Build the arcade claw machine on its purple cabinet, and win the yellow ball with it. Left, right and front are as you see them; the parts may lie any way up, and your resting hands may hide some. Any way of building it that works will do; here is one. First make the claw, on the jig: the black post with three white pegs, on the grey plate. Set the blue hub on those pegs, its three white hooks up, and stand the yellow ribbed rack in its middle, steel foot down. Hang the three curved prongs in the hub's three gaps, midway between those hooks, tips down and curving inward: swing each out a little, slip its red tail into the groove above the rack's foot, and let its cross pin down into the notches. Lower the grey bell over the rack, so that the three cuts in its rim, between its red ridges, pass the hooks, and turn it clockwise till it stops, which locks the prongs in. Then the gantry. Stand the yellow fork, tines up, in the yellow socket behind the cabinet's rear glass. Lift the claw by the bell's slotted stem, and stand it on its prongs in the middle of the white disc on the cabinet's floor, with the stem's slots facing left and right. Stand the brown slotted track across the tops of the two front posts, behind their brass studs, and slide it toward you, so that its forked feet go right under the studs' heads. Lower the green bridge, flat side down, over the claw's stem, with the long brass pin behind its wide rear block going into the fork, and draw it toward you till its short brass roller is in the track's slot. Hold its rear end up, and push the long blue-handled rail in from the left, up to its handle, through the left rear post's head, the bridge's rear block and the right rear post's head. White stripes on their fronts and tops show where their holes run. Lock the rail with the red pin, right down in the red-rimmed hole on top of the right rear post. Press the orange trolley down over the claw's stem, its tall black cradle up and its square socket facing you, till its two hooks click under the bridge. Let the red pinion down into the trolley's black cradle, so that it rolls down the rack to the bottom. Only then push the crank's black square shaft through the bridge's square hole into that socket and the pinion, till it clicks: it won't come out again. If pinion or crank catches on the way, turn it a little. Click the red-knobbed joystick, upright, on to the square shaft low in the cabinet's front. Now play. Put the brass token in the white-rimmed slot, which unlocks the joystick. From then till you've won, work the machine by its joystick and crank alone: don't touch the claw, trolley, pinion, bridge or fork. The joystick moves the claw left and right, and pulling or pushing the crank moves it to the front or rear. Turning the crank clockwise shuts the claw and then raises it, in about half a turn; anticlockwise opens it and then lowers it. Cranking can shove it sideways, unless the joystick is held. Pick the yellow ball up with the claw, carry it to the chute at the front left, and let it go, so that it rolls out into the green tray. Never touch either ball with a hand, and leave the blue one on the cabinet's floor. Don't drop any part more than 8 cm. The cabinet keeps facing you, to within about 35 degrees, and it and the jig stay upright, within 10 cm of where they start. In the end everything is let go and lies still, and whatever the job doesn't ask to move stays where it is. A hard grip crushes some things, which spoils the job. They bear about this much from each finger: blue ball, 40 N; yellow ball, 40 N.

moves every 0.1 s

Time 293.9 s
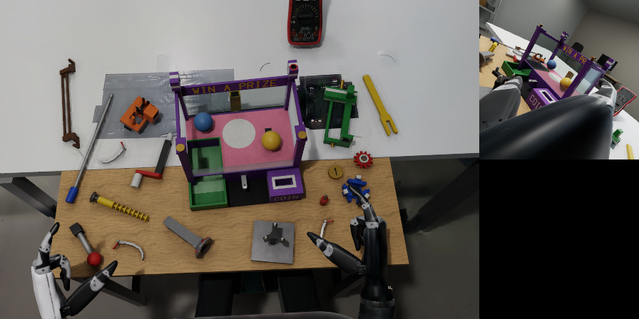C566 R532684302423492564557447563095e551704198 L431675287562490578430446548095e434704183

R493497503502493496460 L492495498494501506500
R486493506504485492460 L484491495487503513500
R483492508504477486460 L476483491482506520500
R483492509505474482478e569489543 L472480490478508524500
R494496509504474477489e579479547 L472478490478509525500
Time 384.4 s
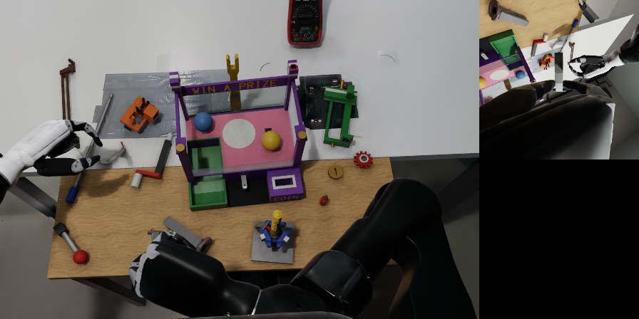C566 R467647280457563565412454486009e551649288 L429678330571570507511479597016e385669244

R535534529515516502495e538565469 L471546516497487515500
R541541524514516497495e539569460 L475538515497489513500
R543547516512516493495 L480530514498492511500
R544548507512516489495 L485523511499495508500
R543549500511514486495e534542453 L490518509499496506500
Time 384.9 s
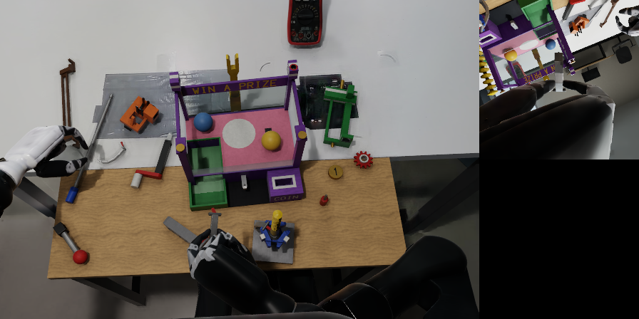C566 R485663289481540590407465496009e567673273 L417694336554583514499484599016e385670244

R542548492509512483495e533539450 L492514506499497505500
R542550487508511482495 L494512505500497504500
R538547482506509481495 L496507504500498503500
R535545480505508480495 L500503501
R526538487503506485495e519513466
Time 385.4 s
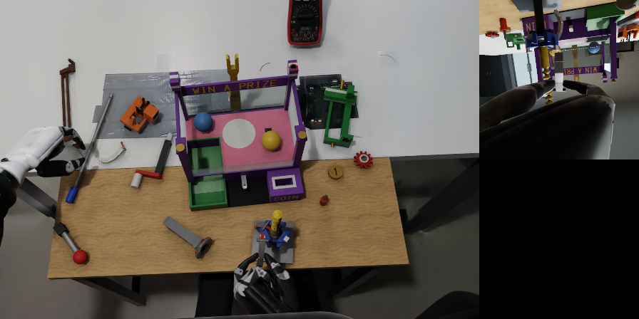C566 R503683283506527596400494507009e580685255 L414698338549586515497484599016e386670245

R518535493501504490495e516509472
R510527501500502495495
R505522506
R502510505
R502502502
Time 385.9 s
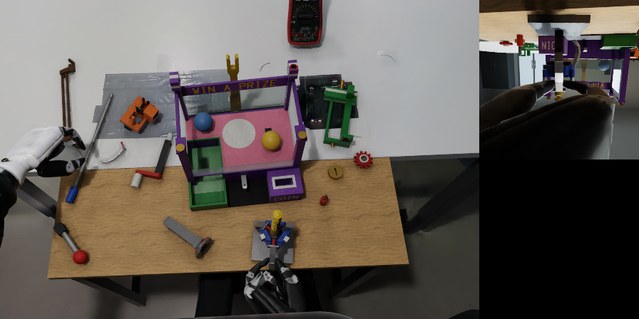C566 R507694284511526596401502510009e585686249 L414698338549586515497484599016e386670245

hold
R499498500
R499498500
R499498500
hold
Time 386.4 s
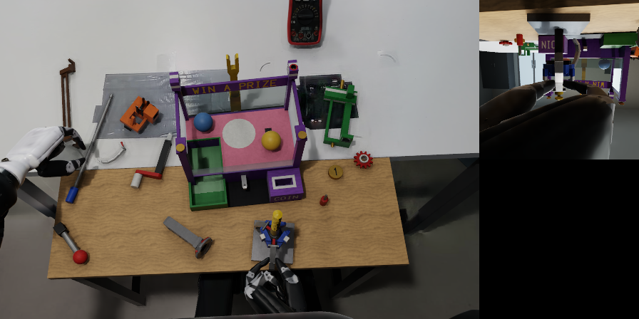C566 R507693284510526596401501510009e585686249 L414698338549586515497484599016e386670245

hold
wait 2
R500501501
R500503501
R501505502
R501505502
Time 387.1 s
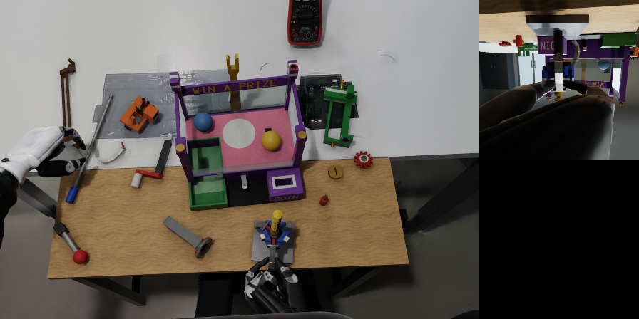C566 R507694285510526596401501510009e585686249 L414698338549586515497484599016e386670245

R501505503
R501505503
R501505503
R502505503
R501503502
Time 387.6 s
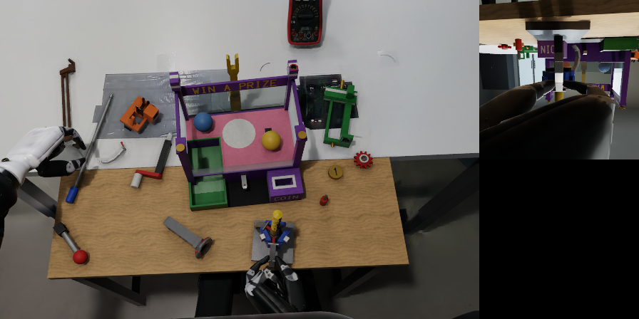C566 R507696286510526596401501510009e586686248 L414698338549586515497484599016e386670245

hold
hold
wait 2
R500501501
R500503501
R500503501
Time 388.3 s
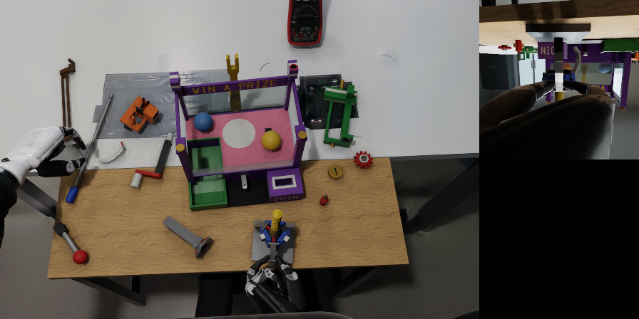C566 R507697286510526596401501510009e586686248 L414698338549586515497484599016e386670245

R500504501
R500504501
R500504500
R500505500
R500506500
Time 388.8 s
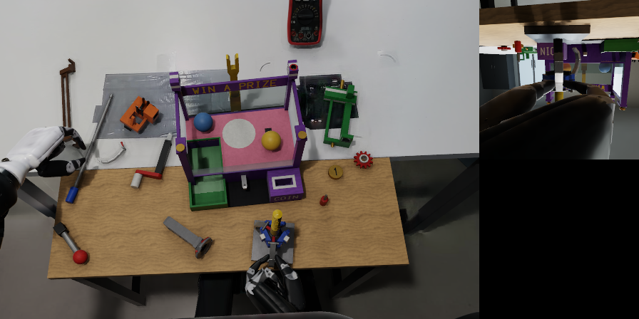C566 R507698287510525596401500510009e586686248 L414698338549586515497484599016e386670245

R500500500500500500495
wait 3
R501500500
R502500500
R502500502
R502500504
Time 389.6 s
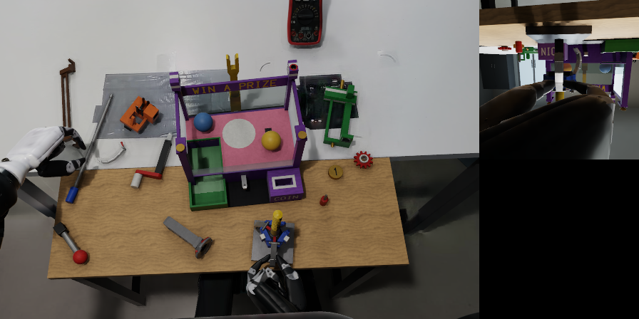C566 R508698287510525596401500510009e587686248 L414698338549586515497484599016e386670245

R501501504
R500501503
R499502501
R499504500
R499503500
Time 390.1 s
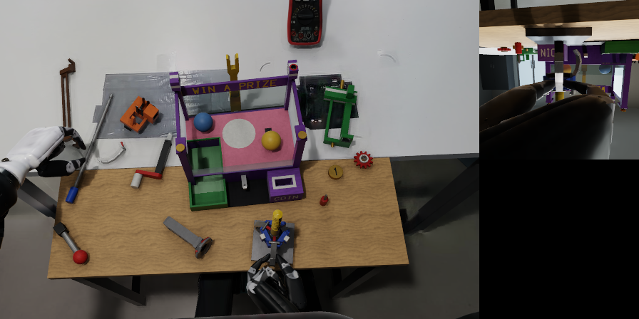C566 R508698287509525596400500510009e587685248 L414698338549586515497484599016e386670245

R500503500
hold
R500502501
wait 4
R500500500
hold
hold
hold
R500500500500500500522
R500500500500500500522
R500500500500500500514
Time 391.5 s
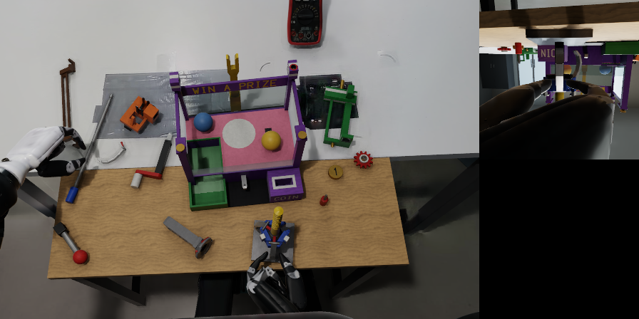C566 R508699287510524596400501510020e587685248 L414698338549586515497484599017e386670245

R500499499500500501505
hold
hold
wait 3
R500494499
R499489498
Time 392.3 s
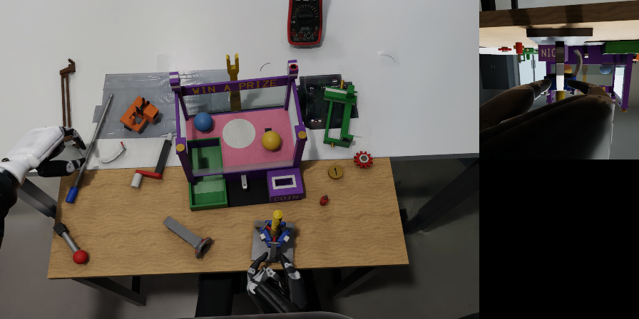C566 R508698287510525596401500510021e587686248 L414698338549586515497484599017e386670245

R498478492
R497469486
R496477489
R496490496
hold
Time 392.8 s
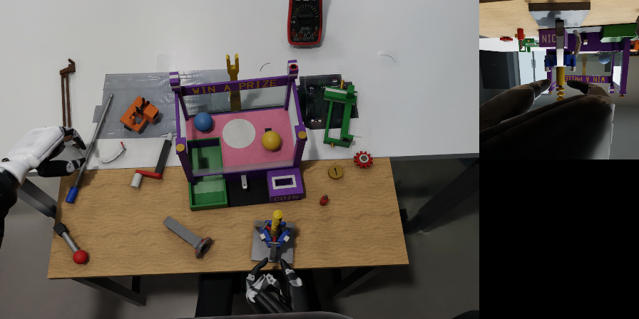C566 R507690283510525596401500510021e585686249 L414698338549586515497484599017e386670245

hold
L504504501500500503500
L509509501499500507500
L515514502499499510500
L518517503500499511500
L514521502501499507500
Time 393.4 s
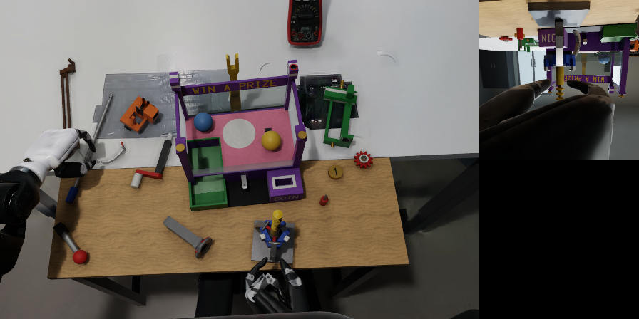C566 R507690283510525596401500510021e585686249 L419704339536592515497485599017e389672247

L508524501501500504500
L501521501
L498520501e510511500
L499511501e508508500
L501505500
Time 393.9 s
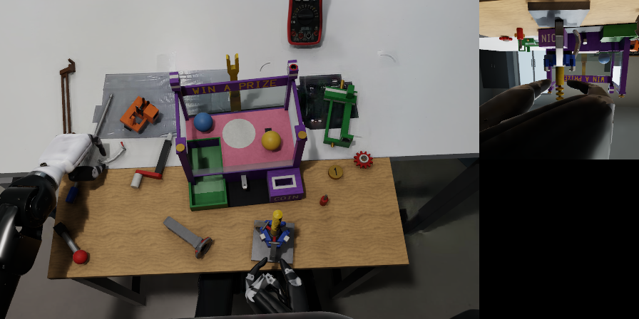C566 R507690283510525596401500510021e585686249 L420711340533593516497484599017e393676248

hold
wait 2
L498503502
L498505503
L499504503
L500503501
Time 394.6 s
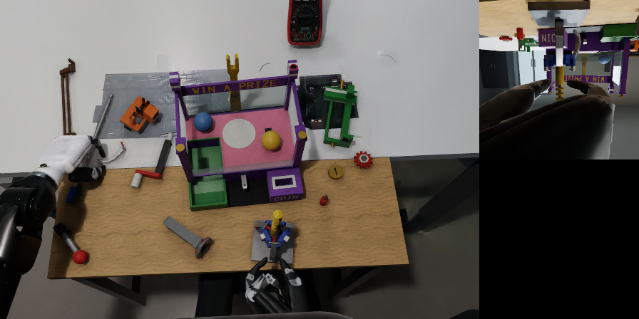C566 R507690283510525596401500510021e585686249 L419713341533593515497485599017e393676248

L500504500
L500504499
L500504500
L500505500
L500503500
